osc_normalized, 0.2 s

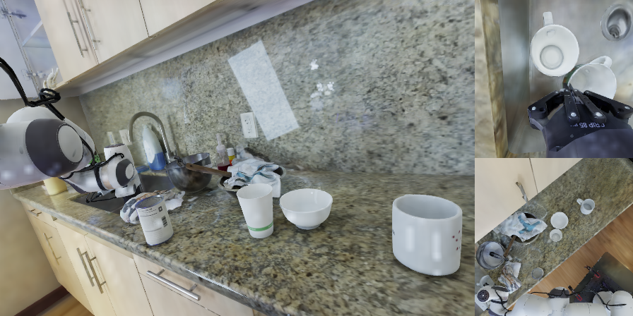R 676 475 81, 12 16 -98, 99 -13 10, 4. Camera 89 -351 499, 86 45 -25, 42 -89 -18

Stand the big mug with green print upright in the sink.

[0.000, 0.000, 0.000, 0.000, 0.000, 0.000, 1.00]
